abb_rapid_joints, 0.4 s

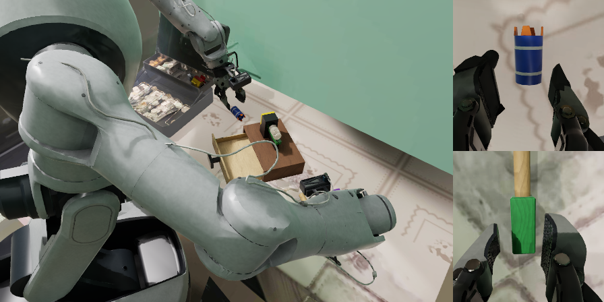R joints -19 -39 -5 -57 -68 -52 -4, 466 -323 45, 11 43 -90, 99 -9 8, 37. L joints 15 -41 19 -80 51 -24 -7, 433 211 48, 23 -46 -86, -97 -15 -17, 41. Camera 70 -662 844, 24 63 -74, 93 -36 0
T_ROB_R: MoveAbsJ [-18.5,-39.5,-5.0,-57.2,-68.0,-51.6,-4.5], vmax, fine, tool0;
T_ROB_R: g_MoveTo 37.4;
T_ROB_L: MoveAbsJ [15.1,-41.3,19.1,-79.8,50.5,-24.4,-7.3], vmax, fine, tool0;
T_ROB_L: g_MoveTo 41.3;

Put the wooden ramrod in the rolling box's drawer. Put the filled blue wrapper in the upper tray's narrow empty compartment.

T_ROB_R: MoveAbsJ [-18.8,-44.1,-9.7,-49.8,-69.9,-49.4,-11.1], vmax, fine, tool0;
T_ROB_R: g_MoveTo 40.4;
T_ROB_L: MoveAbsJ [17.6,-44.7,19.6,-74.4,51.7,-23.7,-4.4], vmax, fine, tool0;
T_ROB_L: g_MoveTo 44.5;
